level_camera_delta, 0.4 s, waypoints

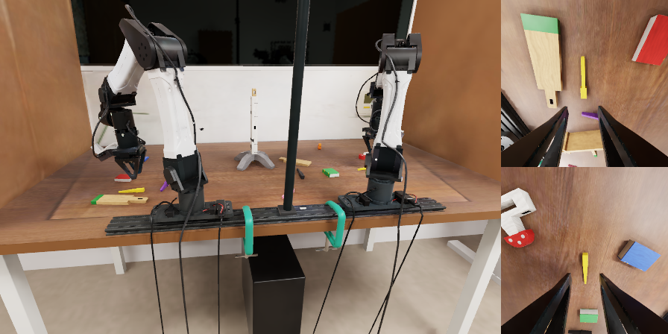R 482 310 974, 6 100 2, 28 1 -96, 40. L -360 312 766, 5 100 0, -8 1 100, 42. Camera 378, 0 36 93, 100 0 0

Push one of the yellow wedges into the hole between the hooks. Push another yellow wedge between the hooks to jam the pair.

R501551500500500499499 L502551501503499499499
